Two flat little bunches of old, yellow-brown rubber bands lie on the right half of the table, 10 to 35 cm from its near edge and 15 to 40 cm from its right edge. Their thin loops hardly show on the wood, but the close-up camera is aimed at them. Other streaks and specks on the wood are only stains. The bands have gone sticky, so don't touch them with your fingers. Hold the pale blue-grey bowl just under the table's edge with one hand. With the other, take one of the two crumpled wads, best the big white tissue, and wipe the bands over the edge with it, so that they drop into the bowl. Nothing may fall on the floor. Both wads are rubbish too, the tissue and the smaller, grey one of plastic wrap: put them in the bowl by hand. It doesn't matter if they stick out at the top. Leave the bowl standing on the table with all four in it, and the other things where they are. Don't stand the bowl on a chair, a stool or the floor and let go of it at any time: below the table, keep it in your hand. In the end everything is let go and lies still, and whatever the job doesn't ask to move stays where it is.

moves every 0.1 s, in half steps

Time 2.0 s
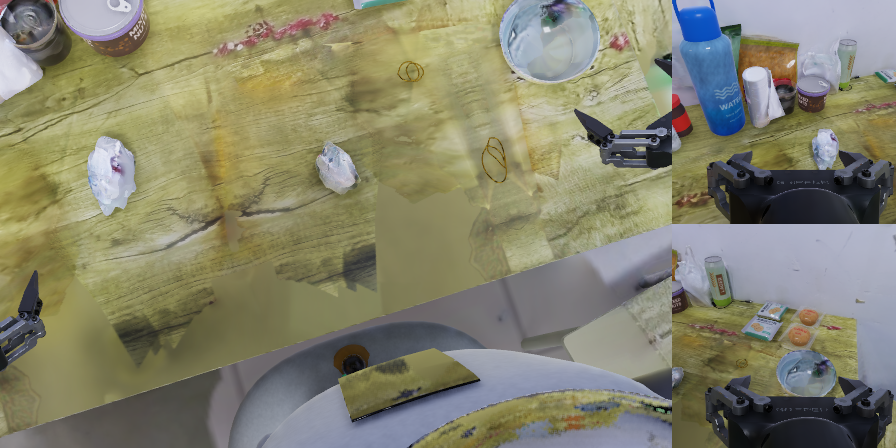C579 R571709327456556570585500553102e608670185 L410706279498554584600501502102e452661135

R500502500501496498500
R501504503500494496500
R504508506501486492495e555476525 L500502500e480478490
R504510506500480489495e570470535 L502502501e474472490
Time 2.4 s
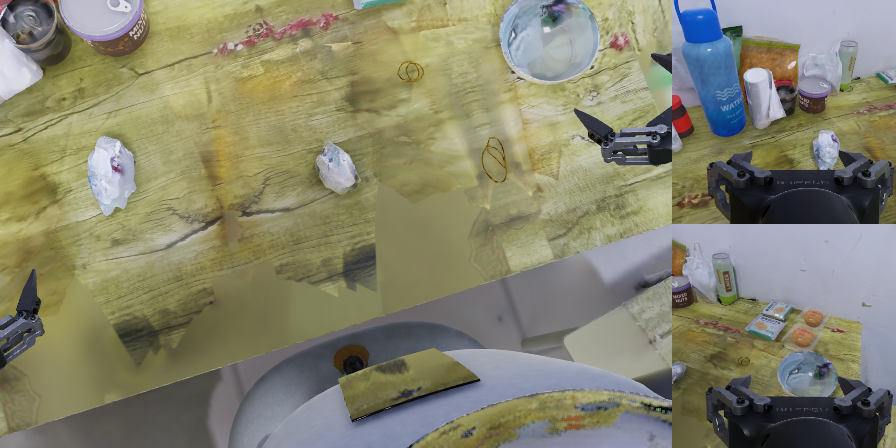C579 R570709328453557567581497559100e614668188 L410706279498554584600501502102e450660135

R508518507500474483491 L511512506496498499500
R507518509501470481493 L513516516494496498500
R510520512501468481490 L522524527494496500496e458504510
R510518512503468482493 L528530534492494499500e446506514
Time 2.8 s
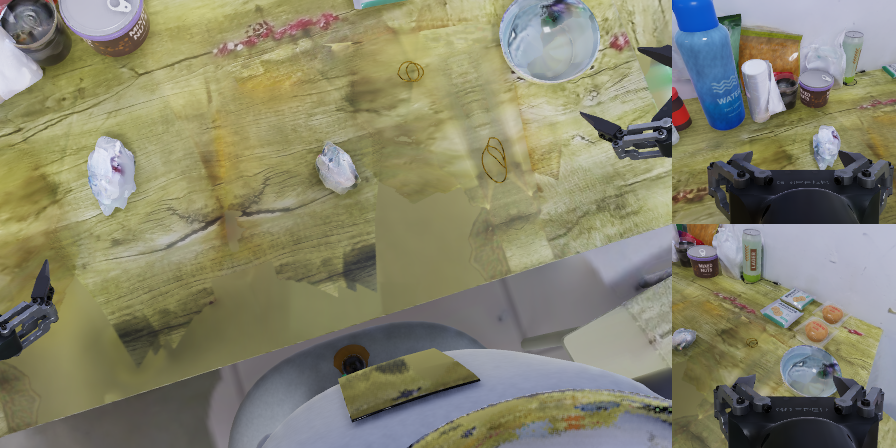C579 R571713329447563557565487575090e628662199 L412711282495558581600501506100e445661137

R510516514503468482490e566464565 L540538536489494496495
R510518514501468481493e562462568 L540538541488494498495
R508520512501468481490 L538540542488492498494e415516539
R508520512501468481493 L538540542490492498495e371486544
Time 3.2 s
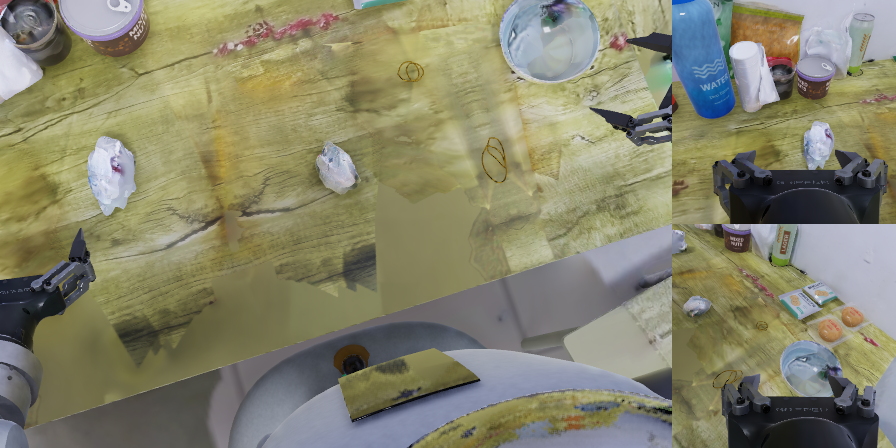C579 R572716332444570545544479587079e639656212 L419718291491565576599499512094e433667145

R508518512501468481490 L539546534487494500494
R508518512501468481493 L539548534486494497500
R508518512503468482490 L537548533486494497494e400514587
R506516513503470482493 L531546531485494499500e419516587
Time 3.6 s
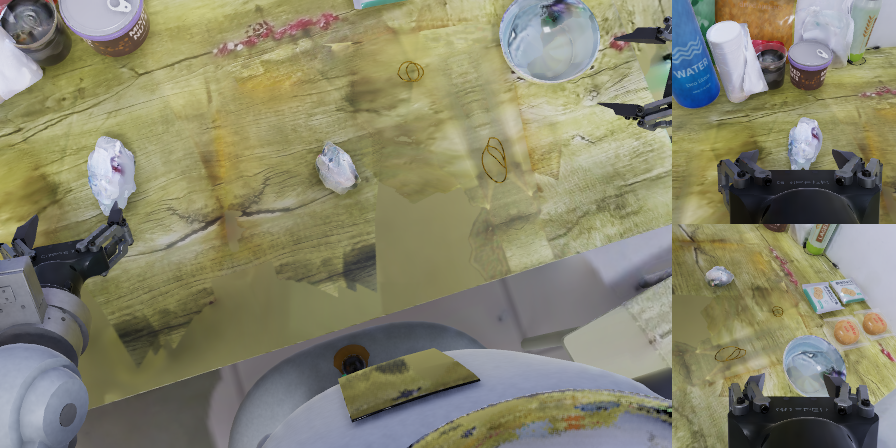C579 R574720334445576533520474594069e646650226 L427726299489571570599499517087e413669158

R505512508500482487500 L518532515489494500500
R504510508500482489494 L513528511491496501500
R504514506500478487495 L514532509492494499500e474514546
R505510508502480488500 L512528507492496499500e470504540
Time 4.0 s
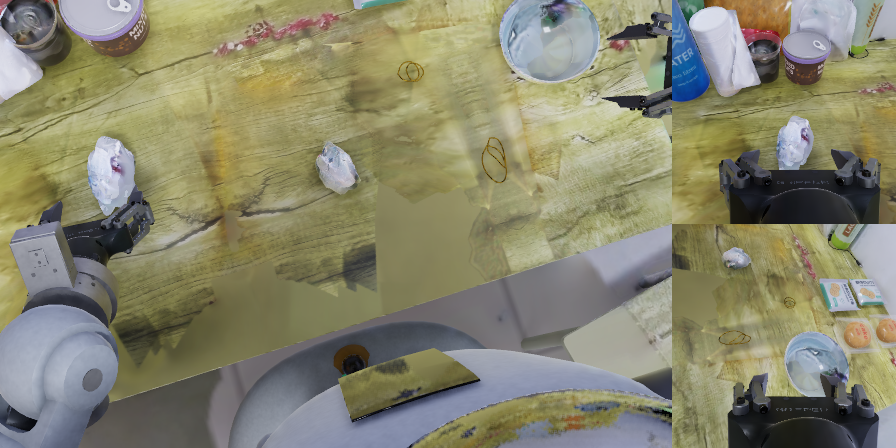C579 R574722335447581526504472596063e650644236 L431731303487574566598499520086e408674169

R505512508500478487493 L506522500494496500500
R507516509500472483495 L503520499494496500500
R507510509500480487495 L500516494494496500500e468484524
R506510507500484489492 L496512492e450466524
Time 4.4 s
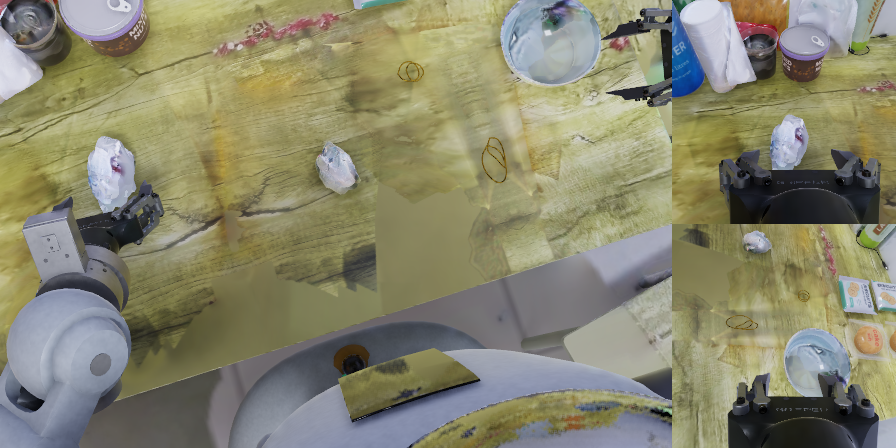C579 R575724336451585518487472595056e652638246 L432732305487575565598499521086e405675174

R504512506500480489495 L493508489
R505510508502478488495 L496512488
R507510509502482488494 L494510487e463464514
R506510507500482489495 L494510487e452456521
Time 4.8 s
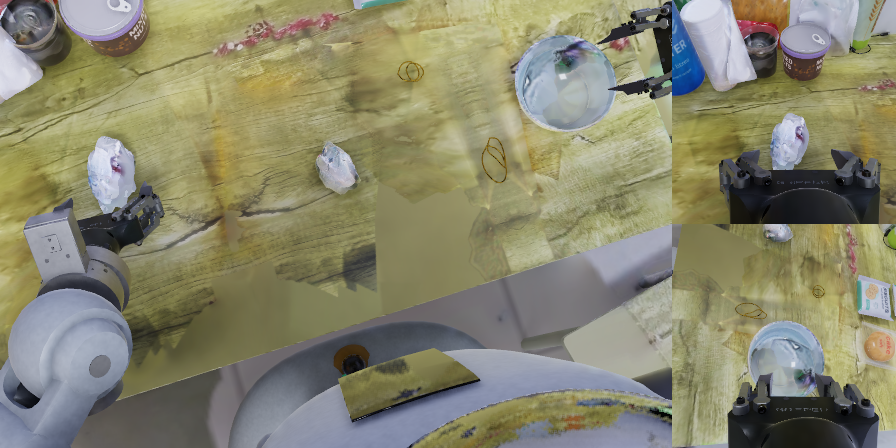C579 R576727337456589512472473592049e652632255 L432733305486576564598499522086e399670177

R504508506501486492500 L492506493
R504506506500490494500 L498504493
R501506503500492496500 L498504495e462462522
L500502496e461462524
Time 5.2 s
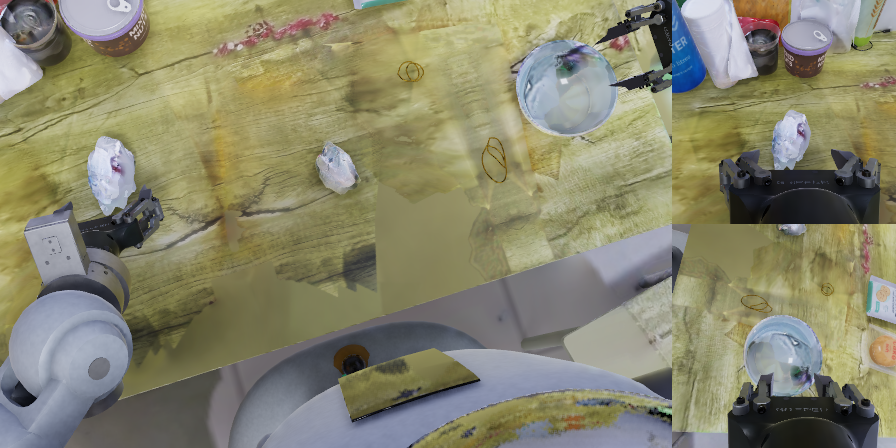C579 R576728338458590510464474590048e652626261 L432734304486576563598499522086e395666179

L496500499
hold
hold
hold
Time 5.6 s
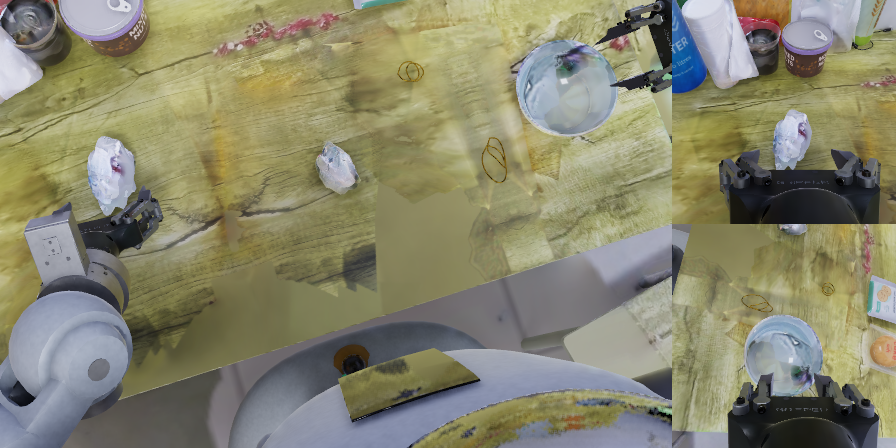C579 R576728338459590509464474590048e652626261 L432734304486576563598500522086e393665180

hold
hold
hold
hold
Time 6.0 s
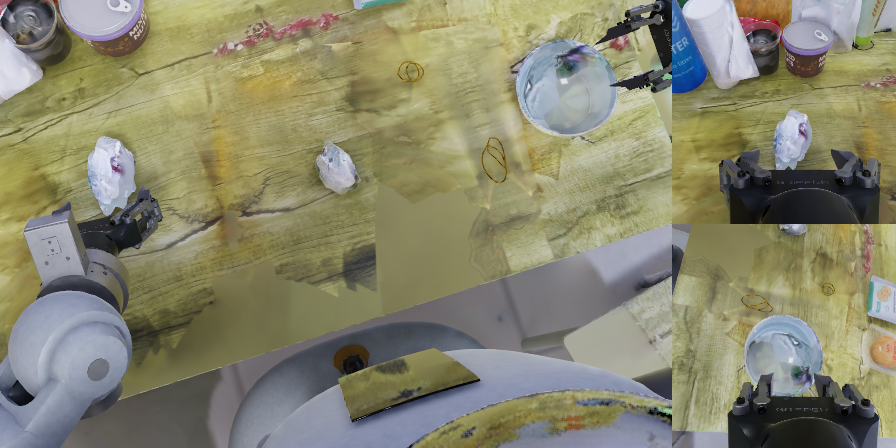C579 R576728338459591509464474590048e652627261 L431734304486576563598500522086e393664181

hold
R505502487500496500500
R508504473500494500500
R509508452500490500500
R512512434500486500500
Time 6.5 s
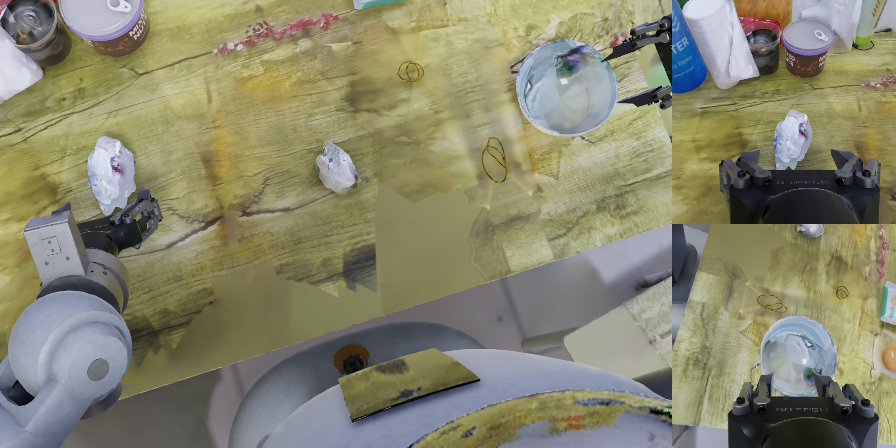C579 R579729332459591507458475587048e652632254 L431734304486576563598500522086e393664181

R508508450499492502500
R501518462499494502500
R499528463502492501500
R498524470
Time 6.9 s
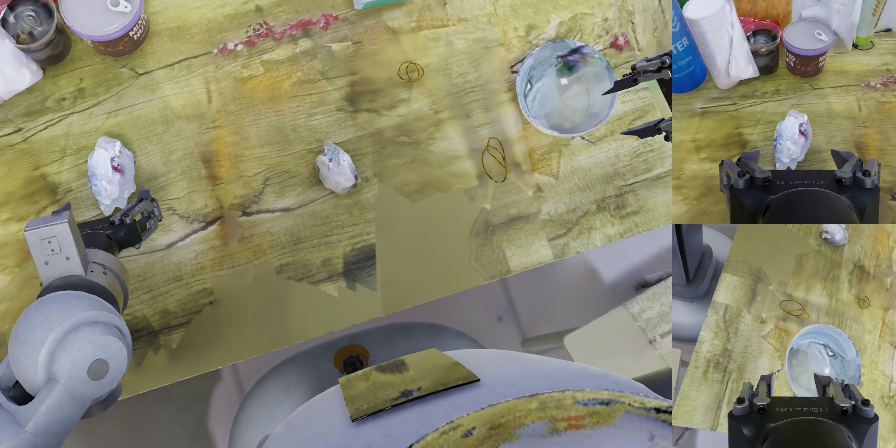C579 R579733324458590505454474585048e652636247 L431734304486576563598500522086e393664181

R491526484
R486530497
R491532497
R494524500
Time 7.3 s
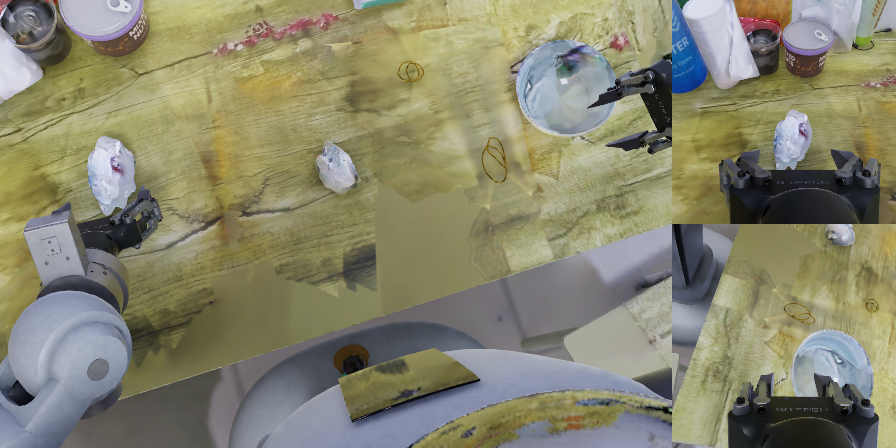C579 R576738323457590505454473585048e652634250 L431734304486576563598500522086e393664181

R496520500499500497493
R496518500499500497493
R496514499501500498495
R498512499
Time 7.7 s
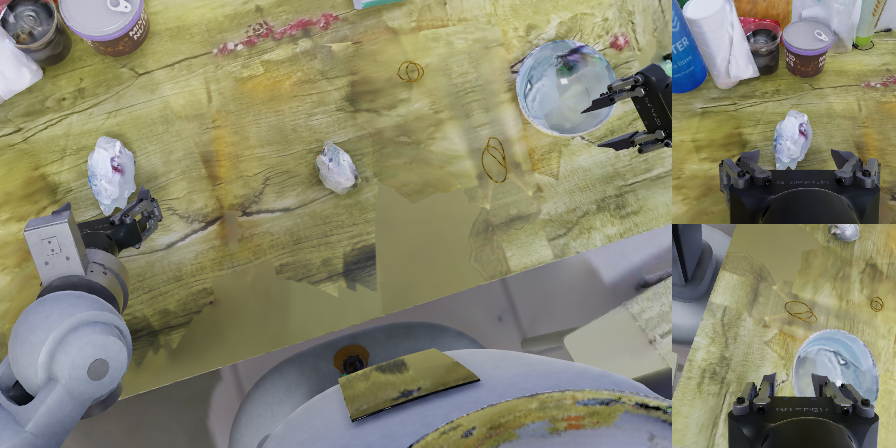C579 R575741323458590505454474585042e652632254 L431734304486576563598500522086e393664181

R498512499
R497512501
R497510501498500499474e498484523
R500508500498500499474
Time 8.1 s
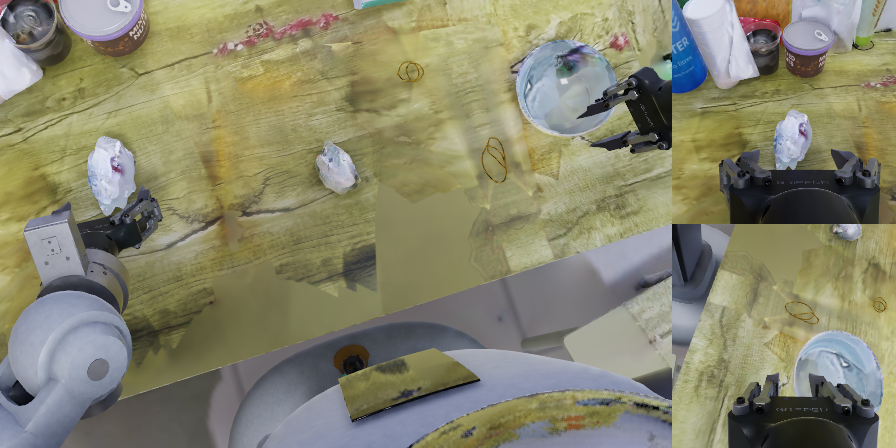C579 R574743323458590504453474585028e652630257 L431734304486576563598500522086e393664181

R502504501500500500465
R500502500500500500479
R500500500500500500490
hold
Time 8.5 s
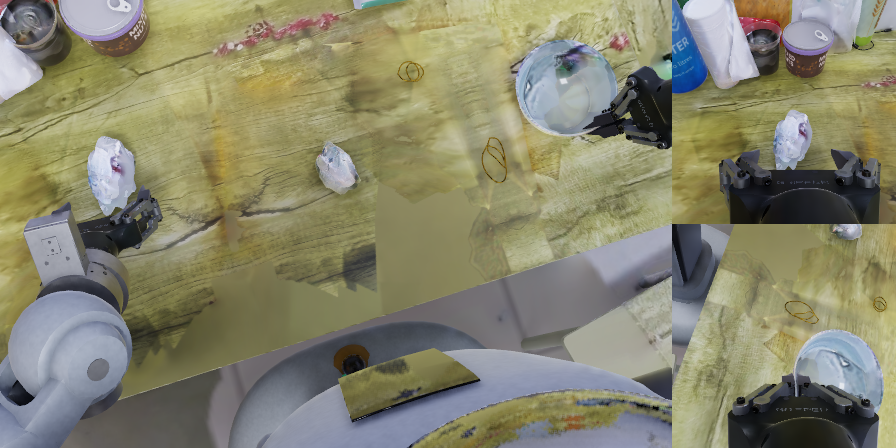C579 R574744323457590504453474585003e652630258 L431734304486576563598500522086e392664181

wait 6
R501494496 L498504506
R500488494 L497510509
R495478479500496500497 L496522518e491502524
R492470469502492501497 L493532525e493508531
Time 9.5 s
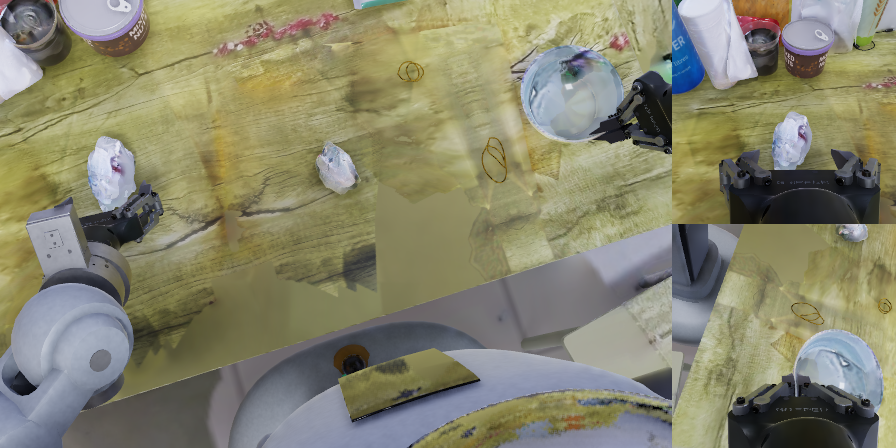C579 R575741320459591503451475584003e652633252 L431736306486576564598499522086e392665183

R491472450501486503497 L488540532499498502500
R492476435501480503497 L487544534
R493484450501484503497 L492534521e499512525
R493492450501484503497 L490524515500498500495e491498524
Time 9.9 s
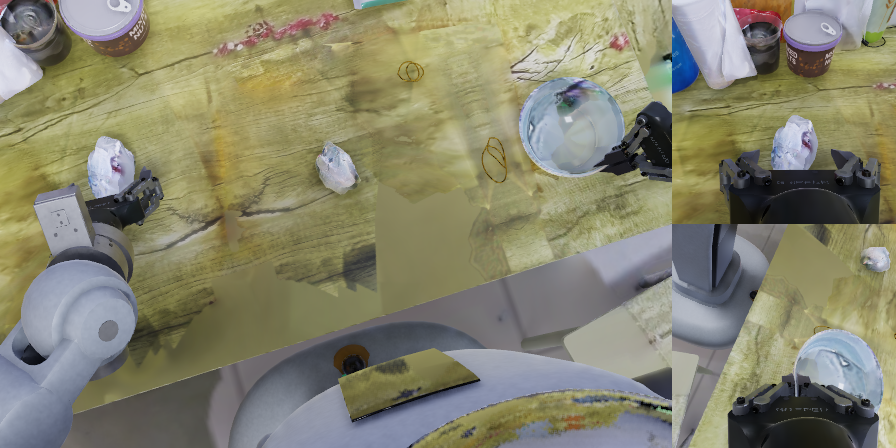C579 R575738309458591498442475577003e652638240 L429743312485576564597500523085e393669188

R497496439501476503497 L492522516500498500495
R496498430499476502497 L494524517500498500490
R497496433499476502497 L498518512500500500490
R494496430499474502497 L498512506498500499490e492494516
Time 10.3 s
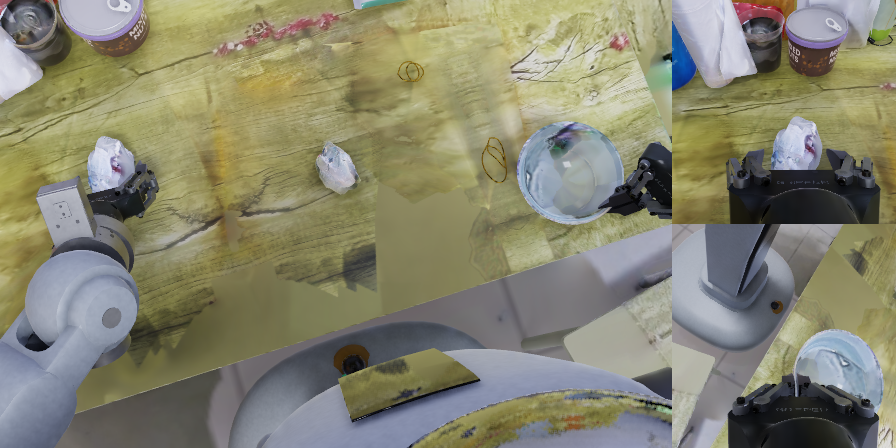C579 R576738295459591491429475566003e651638231 L429746314485576563597499524074e393670191

R495498432499476502497 L498508506500500500490e487490517
R496498430499476502497 L496504505499500502490
R497498427502474501497 L498504499499500502490
R494496430501476503497 L500500500500500500490
